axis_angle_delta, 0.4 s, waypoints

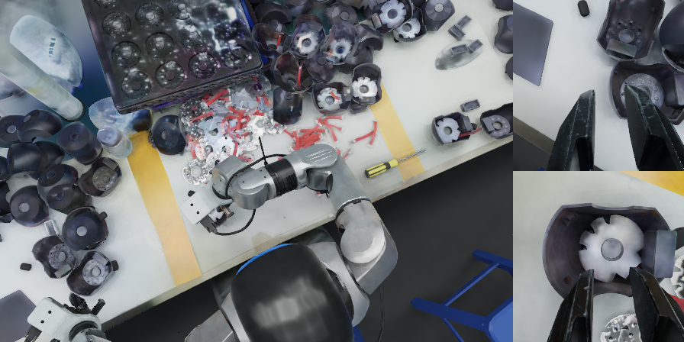R 221 46 47, -7 33 -94, 98 19 -1, 24. L 177 387 98, 63 31 -71, 45 -90 1, 18. Camera 102 8 958, 15 -8 -99, -47 -88 0

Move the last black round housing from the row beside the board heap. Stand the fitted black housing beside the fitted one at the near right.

right position: -3.9 -1.0 2.0; rotation: 0.96 0.22 0.17 16.6; gripper: 1.8
left position: 0.0 0.0 0.0; rotation: 0.09 0.79 -0.61 0.2; gripper: 1.8
